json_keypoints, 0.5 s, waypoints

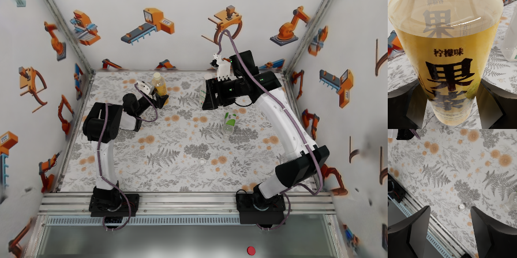R 298 -87 301, 34 64 -69, 56 -73 -40, 57. L 519 132 99, 76 -65 5, -65 -76 -4, 61. Camera -168 -19 944, 49 -1 -87, -1 -100 1
{"right": {"points": [256.8, -163.7, 383.9, 276.5, -59.1, 316.6, 319.3, -115.0, 286.0]}, "left": {"points": [428.0, 210.5, 92.6, 492.6, 101.6, 97.1, 545.3, 163.2, 100.1]}}

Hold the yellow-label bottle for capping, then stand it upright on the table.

{"right": {"points": [256.9, -162.9, 384.8, 276.2, -58.5, 316.6, 319.7, -115.5, 286.1]}, "left": {"points": [429.5, 220.2, 82.8, 503.7, 118.3, 84.2, 549.3, 180.9, 83.7]}}
